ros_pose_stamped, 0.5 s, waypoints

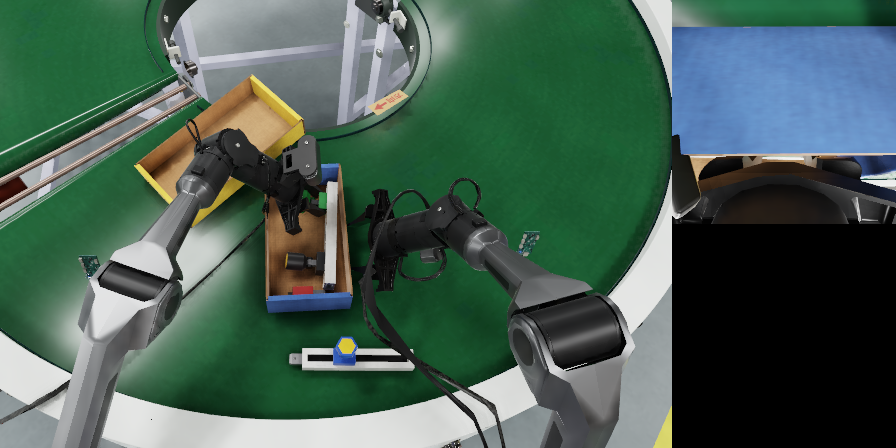R 403 -85 32, 23 55 -80, 96 2 29, 71. L 494 -21 25, 4 -67 -74, 100 5 1, 32. Camera -2 2 850, 48 -6 -88, -2 -100 5
right_pose: {position: {x: 0.4025, y: -0.0850, z: 0.0323}, orientation: {x: -0.635, y: -0.706, z: -0.296, w: 0.104}}
right_gripper: {position: 0.0713}
left_pose: {position: {x: 0.4943, y: -0.0209, z: 0.0253}, orientation: {x: 0.644, y: 0.675, z: -0.246, w: 0.262}}
left_gripper: {position: 0.0315}

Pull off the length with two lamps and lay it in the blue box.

right_pose: {position: {x: 0.4101, y: -0.0868, z: 0.0521}, orientation: {x: -0.628, y: -0.706, z: -0.317, w: 0.080}}
right_gripper: {position: 0.0716}
left_pose: {position: {x: 0.4906, y: -0.0214, z: 0.0177}, orientation: {x: 0.649, y: 0.675, z: -0.244, w: 0.253}}
left_gripper: {position: 0.0005}
